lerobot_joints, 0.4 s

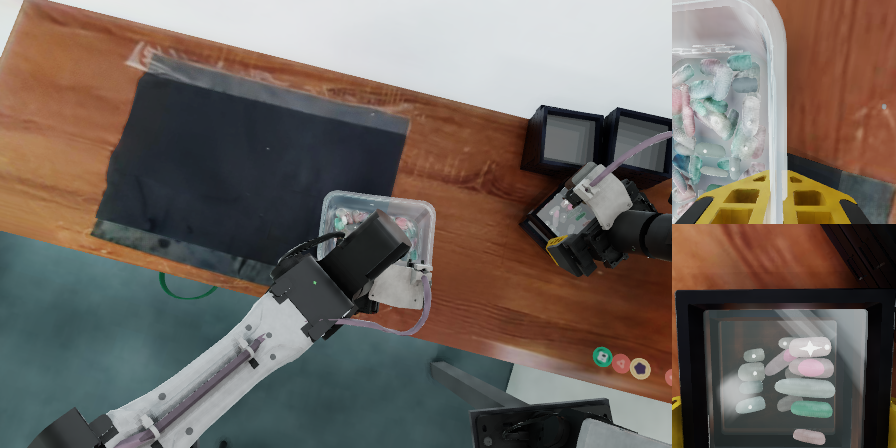R joints -25 93 55 -41 -19 -61, 302 -393 46, 30 22 -93, 60 -80 1, 87. L joints -54 117 83 -35 6 49, 263 -76 41, 14 -36 -92, -95 20 -23, 2. Camera 211 -18 737, 18 -2 -98, -9 -100 0
{"right_j1.pos": -25.4, "right_j2.pos": 93.4, "right_j3.pos": 55.0, "right_j4.pos": -41.0, "right_j5.pos": -18.9, "right_j6.pos": -60.7, "right_grip.pos": 93, "left_j1.pos": -53.7, "left_j2.pos": 116.7, "left_j3.pos": 83.2, "left_j4.pos": -34.6, "left_j5.pos": 6.0, "left_j6.pos": 49.2, "left_grip.pos": 2}

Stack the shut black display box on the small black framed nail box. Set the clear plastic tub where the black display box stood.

{"right_j1.pos": -25.3, "right_j2.pos": 94.5, "right_j3.pos": 54.6, "right_j4.pos": -40.8, "right_j5.pos": -19.0, "right_j6.pos": -60.7, "right_grip.pos": 87, "left_j1.pos": -53.7, "left_j2.pos": 116.7, "left_j3.pos": 83.2, "left_j4.pos": -34.5, "left_j5.pos": 6.0, "left_j6.pos": 49.1, "left_grip.pos": 0}
